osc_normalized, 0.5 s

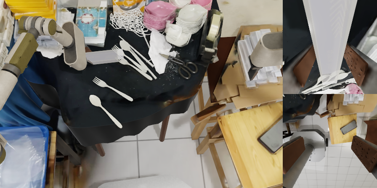R 430 -378 319, 1 1 -100, -2 -100 -1, 84. L 718 135 28, 18 -25 -95, 98 1 19, 47. Camera 59 17 1119, 40 -5 -91, -13 -99 0

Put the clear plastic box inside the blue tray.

[0.000, 0.000, 0.000, 0.000, 0.000, 0.000, -1.00, -0.003, 0.141, 0.226, 0.000, -0.002, -0.001, -0.03]
